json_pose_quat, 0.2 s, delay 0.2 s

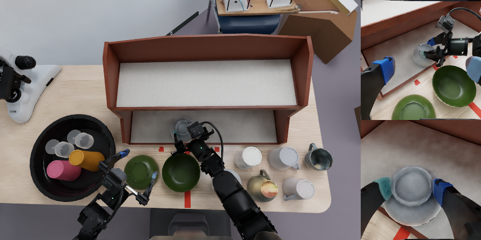R 345 28 77, 75 43 -50, 49 -87 -2, 55. L 209 145 234, 77 -53 -34, -57 -82 0, 92. Camera 150 -3 850, 28 5 -96, 0 -100 -6
{"right": {"position": [0.345, 0.028, 0.077], "rotation": [0.133, -0.839, -0.213, -0.482], "gripper": 0.055}, "left": {"position": [0.209, 0.145, 0.234], "rotation": [0.169, 0.782, -0.245, 0.548], "gripper": 0.092}}

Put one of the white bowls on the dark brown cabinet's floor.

{"right": {"position": [0.351, 0.025, 0.072], "rotation": [0.126, -0.839, -0.216, -0.484], "gripper": 0.088}}
